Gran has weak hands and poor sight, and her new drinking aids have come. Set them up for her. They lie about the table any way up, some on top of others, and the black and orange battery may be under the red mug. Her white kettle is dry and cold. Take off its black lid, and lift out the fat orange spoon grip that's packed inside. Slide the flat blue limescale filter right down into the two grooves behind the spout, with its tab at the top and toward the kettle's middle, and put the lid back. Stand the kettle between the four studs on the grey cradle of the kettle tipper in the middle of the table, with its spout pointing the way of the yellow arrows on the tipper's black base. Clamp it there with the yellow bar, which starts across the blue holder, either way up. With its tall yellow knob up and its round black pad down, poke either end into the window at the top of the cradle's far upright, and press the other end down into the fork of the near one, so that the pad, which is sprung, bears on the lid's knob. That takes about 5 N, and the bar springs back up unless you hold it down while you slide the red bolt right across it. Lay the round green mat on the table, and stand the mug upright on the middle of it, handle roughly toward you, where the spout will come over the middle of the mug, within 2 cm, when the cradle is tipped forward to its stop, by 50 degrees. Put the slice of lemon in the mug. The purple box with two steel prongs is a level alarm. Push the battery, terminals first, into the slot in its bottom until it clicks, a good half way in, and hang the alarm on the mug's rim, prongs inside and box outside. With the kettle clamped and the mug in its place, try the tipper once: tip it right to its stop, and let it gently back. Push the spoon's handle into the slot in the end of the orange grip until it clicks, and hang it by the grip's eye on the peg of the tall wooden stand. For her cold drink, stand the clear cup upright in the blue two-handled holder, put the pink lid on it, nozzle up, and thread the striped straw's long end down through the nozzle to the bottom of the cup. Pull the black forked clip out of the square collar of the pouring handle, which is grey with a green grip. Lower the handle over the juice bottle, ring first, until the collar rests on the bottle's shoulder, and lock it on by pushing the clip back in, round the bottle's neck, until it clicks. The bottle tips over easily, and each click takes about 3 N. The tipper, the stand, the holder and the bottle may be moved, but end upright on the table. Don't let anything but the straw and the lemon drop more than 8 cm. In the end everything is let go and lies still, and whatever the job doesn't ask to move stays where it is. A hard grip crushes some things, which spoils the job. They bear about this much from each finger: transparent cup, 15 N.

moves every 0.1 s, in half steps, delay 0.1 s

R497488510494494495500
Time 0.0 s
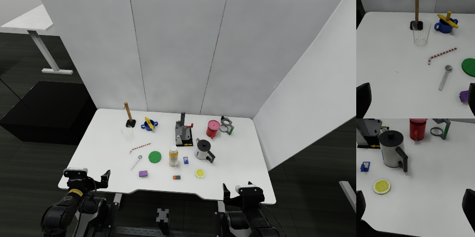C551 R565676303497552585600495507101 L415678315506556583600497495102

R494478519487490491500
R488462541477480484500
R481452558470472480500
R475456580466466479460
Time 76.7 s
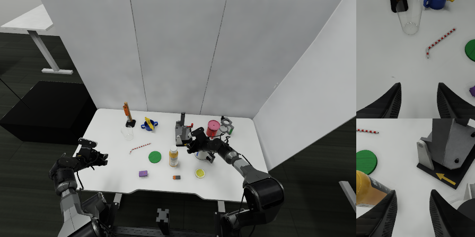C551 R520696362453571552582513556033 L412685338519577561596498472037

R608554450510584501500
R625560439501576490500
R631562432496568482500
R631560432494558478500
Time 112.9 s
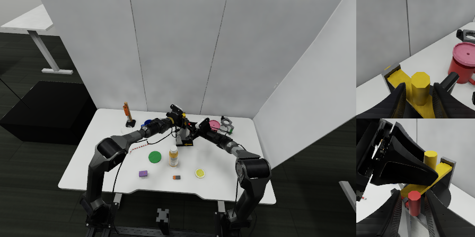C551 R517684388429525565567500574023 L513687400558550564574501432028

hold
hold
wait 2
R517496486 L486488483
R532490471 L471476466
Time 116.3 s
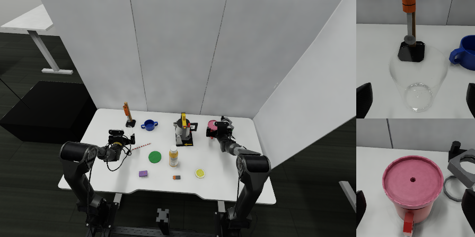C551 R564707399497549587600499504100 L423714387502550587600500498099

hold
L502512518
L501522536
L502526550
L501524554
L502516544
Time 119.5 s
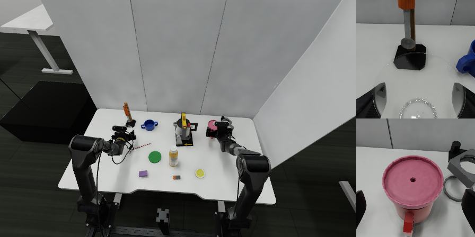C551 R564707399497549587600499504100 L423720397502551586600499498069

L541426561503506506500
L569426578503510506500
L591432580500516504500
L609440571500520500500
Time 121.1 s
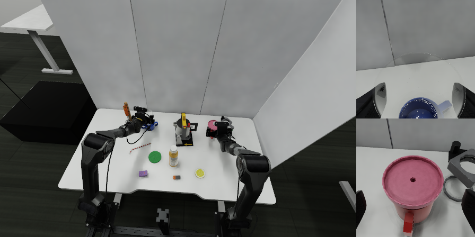C551 R564707399497549587600499504100 L454706421520550584597499477069

L504498498
hold
hold
hold
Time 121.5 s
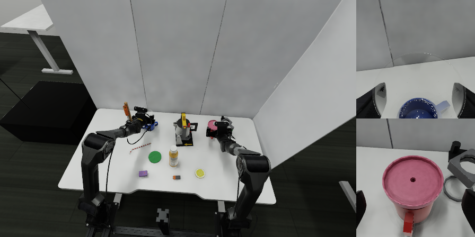C551 R564707399497549587600499504100 L455706421520550584597499477069

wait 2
L502514500
L504532502498500498500
L504548502
L502564500
L500562498
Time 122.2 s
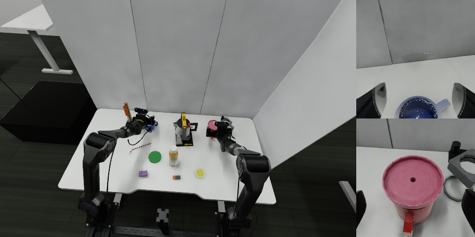C551 R564707399497549587600499504100 L455710421520550584597498477069

L500554500
L500540500
L500532500
L500520500
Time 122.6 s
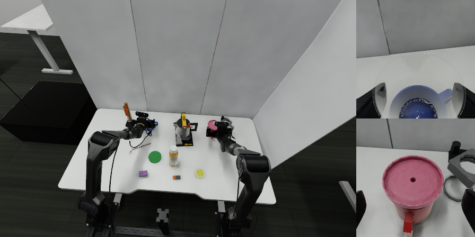C551 R564707399497549587600499504100 L455718421520550584597498477069

L500514500
L500510500
L500510500
L500510500
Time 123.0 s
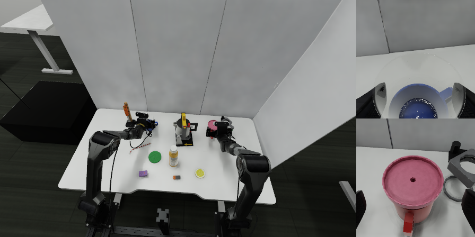C551 R564707399497549587600499504100 L455719421520550584597498477069

L500508500
hold
hold
L500502500500500500524
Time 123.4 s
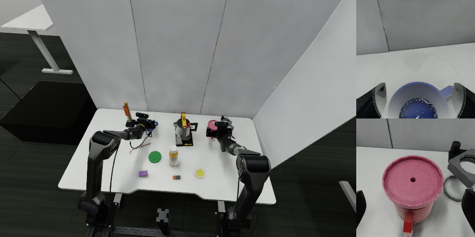C551 R564707399497549587600499504100 L455720421520550584597498477069

L500502500500500500524
L500500500500500500512
hold
hold
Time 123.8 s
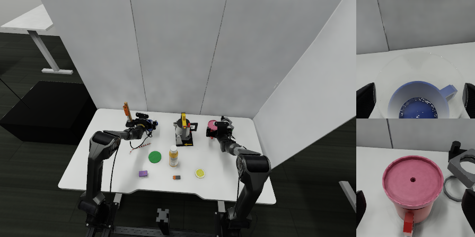C551 R564707399497549587600499504100 L455720420520551584597498477091

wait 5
R500510520
R499520538
R498530550
R496536551
R497532538
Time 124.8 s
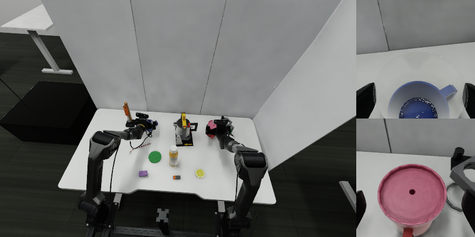C551 R564709406497548588600499504100 L455720420520551584597498477091

R496526526
R499518512
R498512504
R500510500
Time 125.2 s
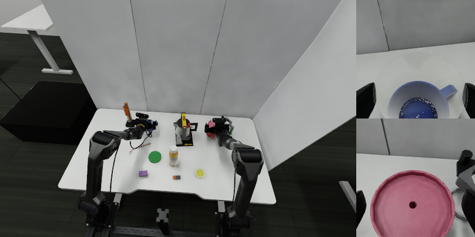C551 R564711410497548588600499504100 L455720420520551584597498477091

R500510500
R500510500
R500510498
R500508498498498500465
R500506498498498500465
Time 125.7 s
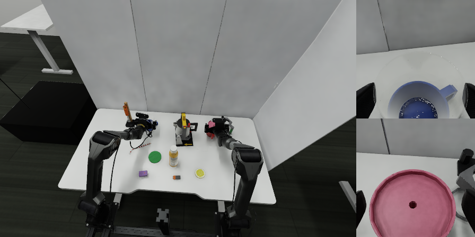C551 R564712410497549587600499504093 L455720420520551584597498477091

R500504500498500500479
R502504500498500500485
R502502500500500500485
R502502498500500502485
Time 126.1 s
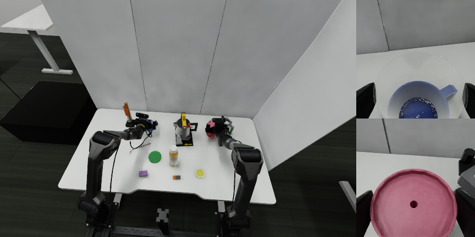C551 R564712411497549587600499504080 L455720420520551584597498477091

hold
hold
hold
hold
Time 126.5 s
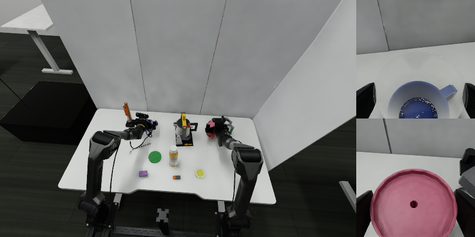C551 R563712411496549587600500505080 L455720420520551584597498477091

R500478500500502502490 L494490478
R500454500498504504490 L490478459
R497430510493518531490 L483442439501496494500
R494406523491534555490 L480410431503492488500
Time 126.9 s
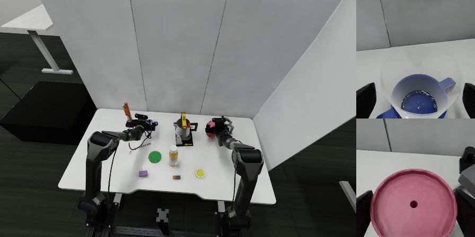C551 R564711410496552586600502503080 L454718416520552583597499477091

R476396528491544577490 L482374451506486473460
R460400524487544587490 L483356471505482463460
R439406515484538596490 L499354484496482450463
R425406511482532598490 L509358489487484441483
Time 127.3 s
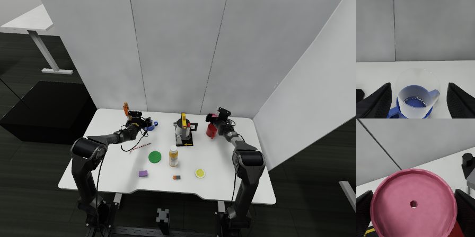C551 R561699414496557582589539478080 L452697409521545587598486483052

R406396502481526600490 L543374490470492430494
R393388495479520600490 L575386485455504426500
R382386484477512600490 L600406473448518430500
R375388475474506599490 L617418462446530434500
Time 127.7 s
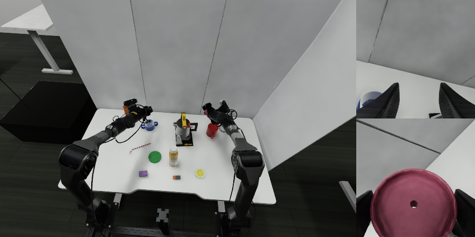C551 R546686416478560577551574457080 L461675408536547580586449492041

R370398463468504597490 L620422449451538444500
R368408457462500598490 L619426441453542450500
R371424451456500594490 L609440440458542459500
R375434451454500592490 L601450443465542465500
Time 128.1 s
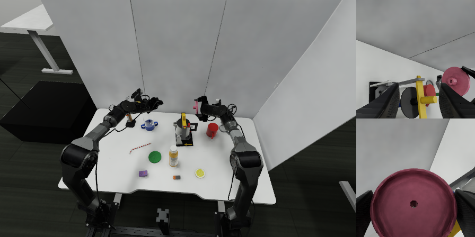C551 R526673411451555568505580440080 L480659401565549559564424493041

R390450453453500584490 L586480468476530478500
R400460458454498576490 L574506492485518487500
R423468467461498560490 L546516502492508495500
R439474471468496549490 L524514502494504497500
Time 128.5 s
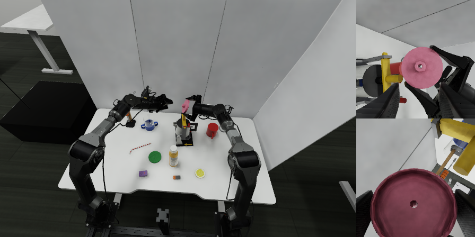C551 R510666405431544558471556422080 L493654397578546543554416493041

R460480479480496530490 L510506501
R477484484491496517490 L506500501
R485488487497496508490 L504500500
R487490489498496504490 L504502500
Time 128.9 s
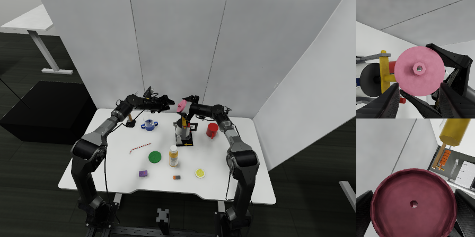C551 R505664404426539554462543418080 L494655397578546542553416494041

R489488489 L504502500
R489488491500496504490
R491488491
R494490495
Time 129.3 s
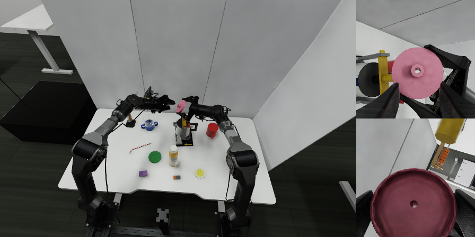C551 R504664403425538553462541417080 L495655397579546541552415495041

R496492496
R500492498
R500494498
R500494500
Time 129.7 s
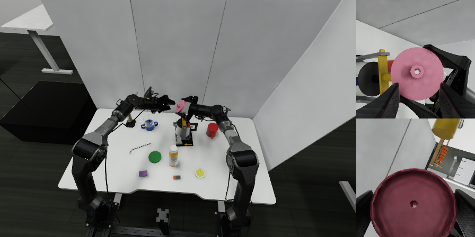C551 R503664403424538553463541417080 L495655397579546541552415495041

R500496500
hold
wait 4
L515508509
L532516517500502502500
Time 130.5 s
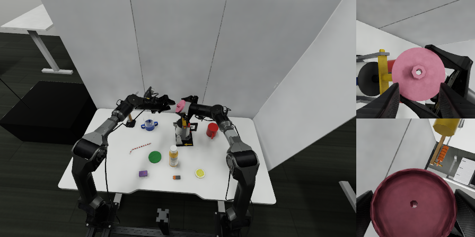C551 R503663403424538553463542417080 L495655397579546541552415495041

L544524522
L548528522
L536522517
L525516516
